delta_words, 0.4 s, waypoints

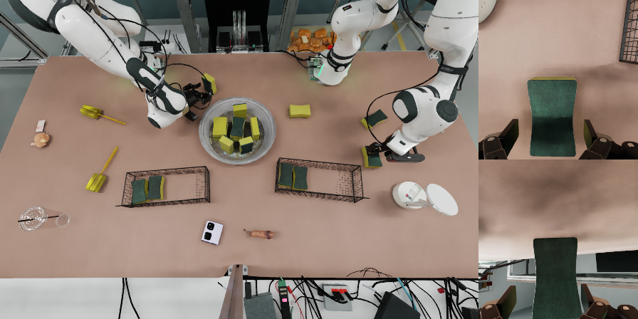R -188 861 713, 54 32 78, -82 0 57, 77. L 629 876 338, 1 100 -1, -100 1 5, 77. Camera 931, -1 94 34, 100 1 0

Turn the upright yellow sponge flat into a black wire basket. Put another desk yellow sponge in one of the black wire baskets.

R right 11 down 18 away 28 tipnear 1 ccw 1 close 40 L down 27 near 4 tipaway 0 close 40
